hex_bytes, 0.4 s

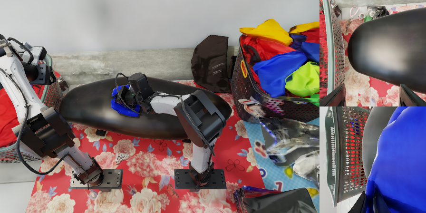R -198 717 505, -83 47 31, 50 86 4, 9. L -430 567 488, 1 87 49, 100 0 -1, 55. Camera 1046, 0 84 54, 100 0 0

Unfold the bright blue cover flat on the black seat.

8CA7B4695AD089C91AFFF800800800800800800718
